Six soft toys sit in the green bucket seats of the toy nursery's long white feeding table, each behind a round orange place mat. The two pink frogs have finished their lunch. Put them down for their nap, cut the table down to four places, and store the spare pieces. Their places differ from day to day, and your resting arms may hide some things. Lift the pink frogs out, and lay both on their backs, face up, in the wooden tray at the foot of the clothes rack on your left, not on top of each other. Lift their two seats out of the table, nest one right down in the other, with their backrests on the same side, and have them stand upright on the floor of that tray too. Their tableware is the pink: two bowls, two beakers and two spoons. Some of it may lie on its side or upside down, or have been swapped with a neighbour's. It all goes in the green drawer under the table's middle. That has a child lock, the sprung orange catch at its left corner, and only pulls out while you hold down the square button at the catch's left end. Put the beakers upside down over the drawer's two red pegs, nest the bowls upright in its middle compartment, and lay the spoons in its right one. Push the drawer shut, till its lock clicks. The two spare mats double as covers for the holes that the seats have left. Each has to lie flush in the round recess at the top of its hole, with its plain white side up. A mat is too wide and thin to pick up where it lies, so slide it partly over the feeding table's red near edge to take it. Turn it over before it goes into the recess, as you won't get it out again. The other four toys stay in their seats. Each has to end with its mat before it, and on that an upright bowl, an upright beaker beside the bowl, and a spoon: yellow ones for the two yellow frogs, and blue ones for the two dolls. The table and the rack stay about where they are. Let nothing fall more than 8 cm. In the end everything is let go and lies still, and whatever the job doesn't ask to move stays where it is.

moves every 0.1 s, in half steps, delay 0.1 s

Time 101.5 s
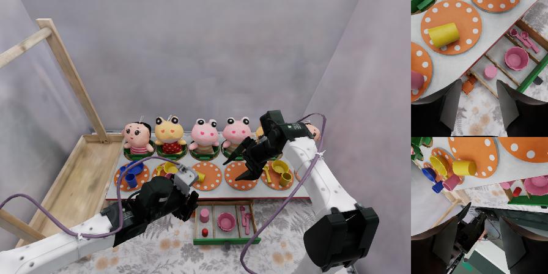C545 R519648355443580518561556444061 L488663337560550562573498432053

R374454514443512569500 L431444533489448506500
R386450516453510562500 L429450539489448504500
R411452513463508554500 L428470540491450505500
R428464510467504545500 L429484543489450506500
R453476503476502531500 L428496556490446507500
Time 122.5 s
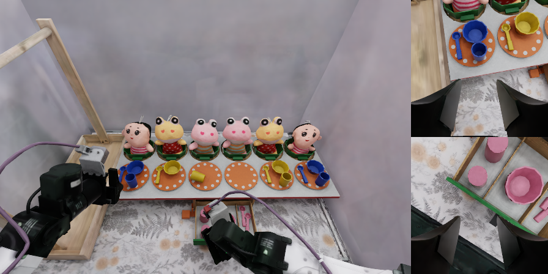C545 R511682309462575555582499557054 L427644339513550586599499485053

R560500498526510516500
R555496504527510518500
R547494512527508518500
R546498516526506516500
R545498517527504514500
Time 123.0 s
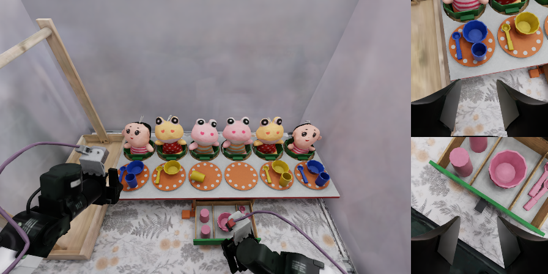C545 R522684307456562565583501556054 L427644339513550586599499485053

R546498520527506512500
R541498520523506508500
R536498518519506506500
R526498516513506501500
R518502508507504499500
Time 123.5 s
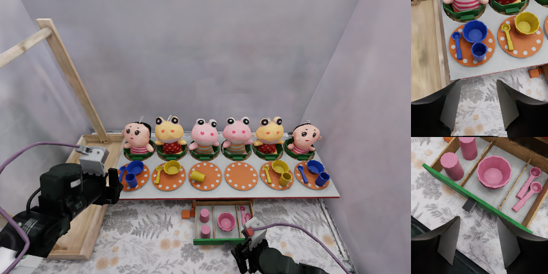C545 R527683308450548572583502556054 L427644339513550586599499485053

R513504506502504495500
R511504505
R509502504
R509502504
R509502504
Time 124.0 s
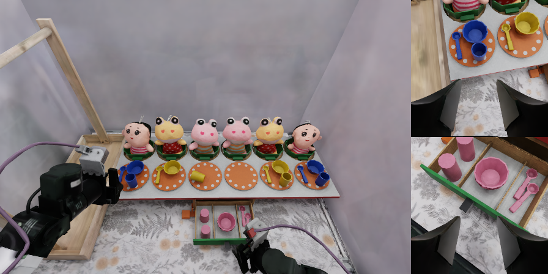C545 R528684309450547573583500556054 L427644339513550586599499485053

R509502504
R505500502
hold
hold
hold
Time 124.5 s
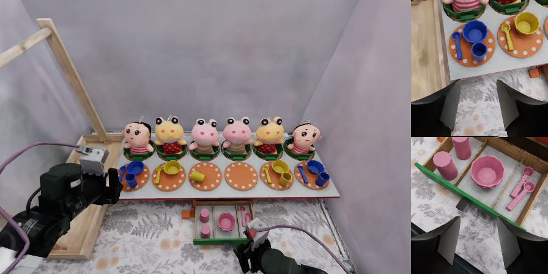C545 R529684309452547574584499555054 L427644339513550586599499485053

hold
hold
R497498501499500502460
R497498501499500502460
R498498499499498502460
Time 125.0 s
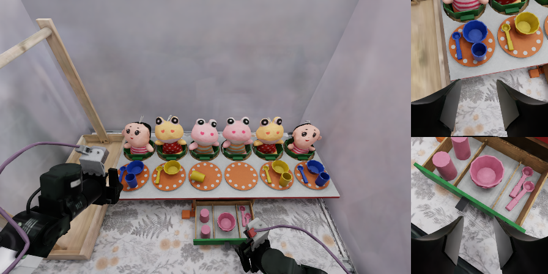C545 R530684309453547574584499554030 L427644339513550586599499485053

R498498499499498502484
R496498498499498502491
R496498498
R495496498
R496496498
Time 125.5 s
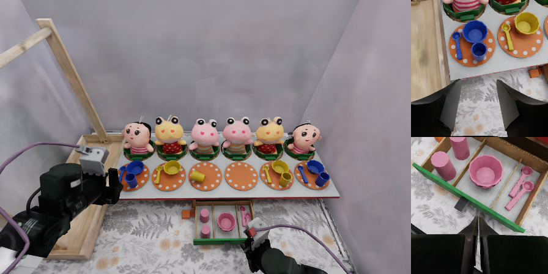C545 R530684309453548574584499554000 L427644339513550586599499485053

R496496498
R498496499
R497524501
R499550502
R498562510
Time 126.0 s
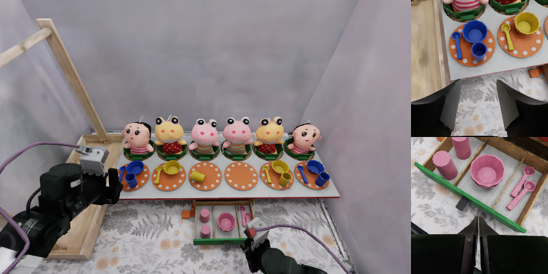C545 R529685309452548574584500555000 L427644339513550586599499485053

R498562519
R495532537
R490510548505498504500
R486502553505494504500
R480498555505490504500
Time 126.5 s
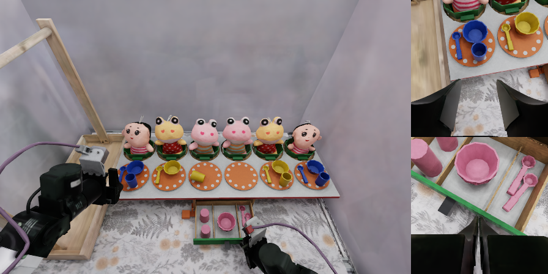C545 R531694315456550575586500551000 L427644339513550586599499485053

R480496557507488503500
R480490561511488505500
R479484563513488506500
R478474569516490507500
R479468574518492508500
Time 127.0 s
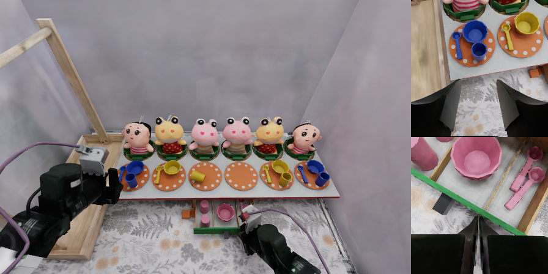C545 R531698323456555571585501552000 L427644339513550586599499485053

R477460582520492509500
R476448590524494510500
R477442597524494510500
R477444588524494510500
R480444581525496509500
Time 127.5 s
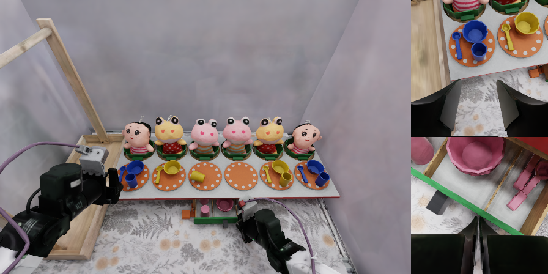C545 R531702333456558569585502553000 L427644339513550586599499485053

R479444574526496509500
R480444570525496509500
R481444568525496509500
R483444569523496508500
R483446558523496508500
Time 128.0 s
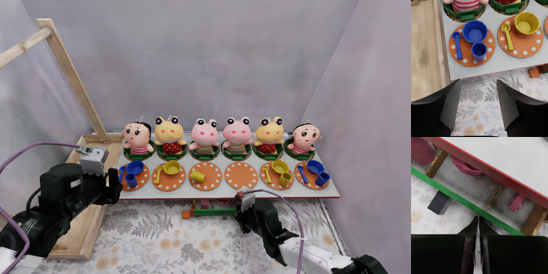C545 R531701341455557569585502553000 L427644339513550586599499485053

R484448547523496508500
R485448539524498506500
R487450536524498506500
R487452534521498507500
R487454534521498507500
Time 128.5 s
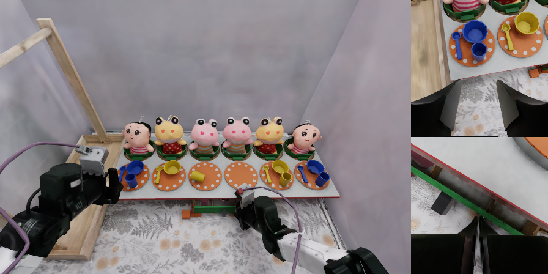C545 R530700343454556569584502554000 L427644339513550586599499485053

R488456532519500506500
R492464527515500505500
R496474518512502503500
R500486511506502501500
R500490509
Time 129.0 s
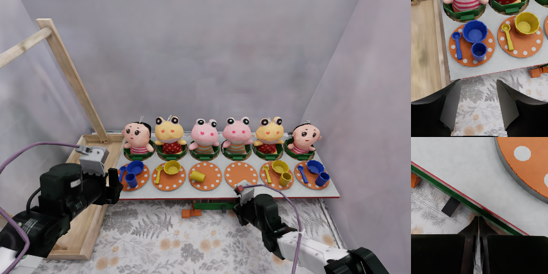C545 R528696346452550572583501555000 L427644339513550586599499485053

R501490507
R501490507
R499490506
R501490507
R501490507
R501490507
R501490507
R501490507
R499490506
R501482487504502502540 L516502507493504486506
R501476468504500502540 L534506513485508474506
R500462445502498501540 L562510523473516451505
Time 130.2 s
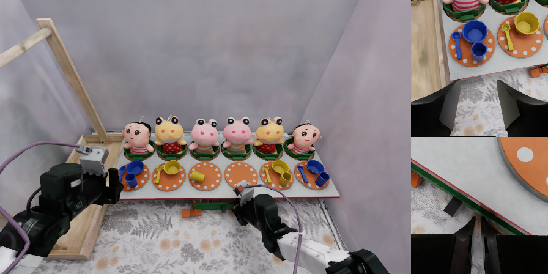C545 R527695345450550571582501557021 L428644340514551585599498485057

R511460439504500495524 L583514525465522435500
R497472427493488490520 L603516523458528421500
R484502412475474482511 L616512520456532411500
R476526424462466477500 L625502518457534405500
R471560426450460469500 L626490520459534404500
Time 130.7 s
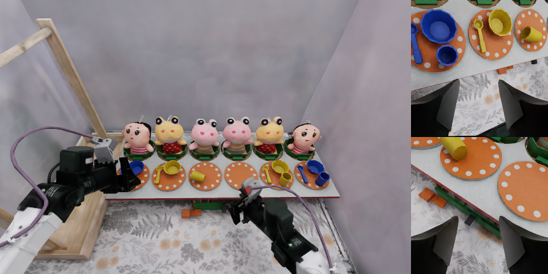C545 R524668342446528579581493558060 L440651347541560569590460482059

R467586435445458467500 L625484520461532404500
R462592442446458470500 L618480519463532405500
R451584457447454472500 L602476512467528416500
R443572471448450473500 L590482504469528425500
R442564477453452477500 L568486495474524440500
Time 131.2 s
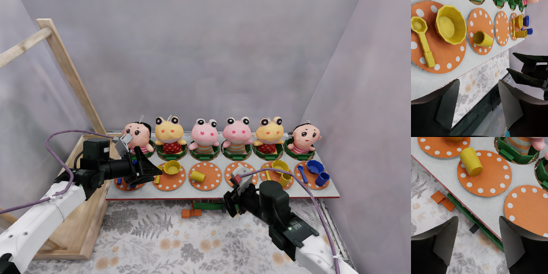C545 R517660344437535569571488570060 L459653354575544550556418488059

R449568478454454480500 L555486489480522452500
R452580479453458482500 L538486482488518468500
R451582487452458481500 L527490479492516479500
R440576508453456482500 L519494478495512487500
R434570526453454482500 L513504475492512492500
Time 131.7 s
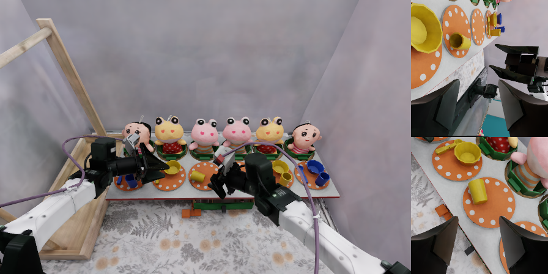C545 R504652354427539557556485582060 L466650357585529543536407492059

R440574526453458484500 L510510476492510494500
R451580518452462485500 L511514474491510496500
R467594490450466485500 L510514478493510497500
R477598472450470485500 L506508485495506498500
R491604455450476485500 L503502493
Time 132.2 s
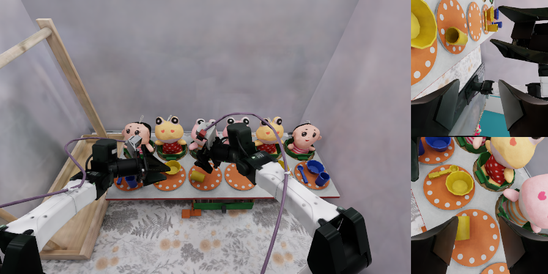C545 R492647372421540546542482589060 L467650354588528539533406492059

R502606442449480486500
R508608436449484486500
R508606436449486486500
R509606439451488487500
R509604439451488487500
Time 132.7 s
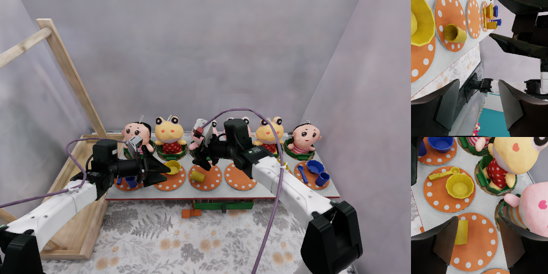C545 R490647373419541542538482591060 L467651353588528538532406493059

R510600441453488488500
R512588444457490488500
R513570451465494489500
R511550459474496491500
R509530469481498494500
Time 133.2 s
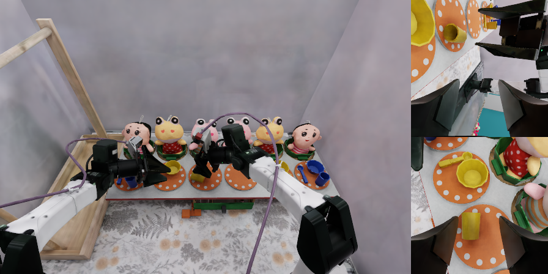C545 R490657368419549532533494594060 L467651353588528538532406493059

R506516481489500495500
R505508489493500497500
R502504495
hold
R499496502
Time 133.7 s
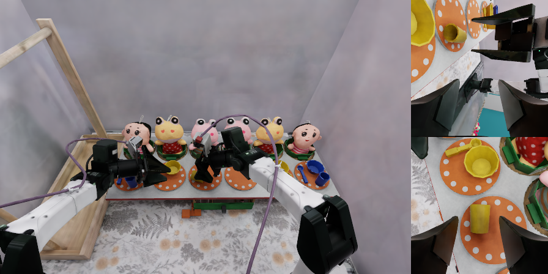C545 R491660365420554527532500595060 L467651353588528538532406493059

R498494504
R498494504
R498494504
R498494504
R498494504
R498494504
R498494504
R488516508504504502500
R477536512
R475554513502506501500
R477568514
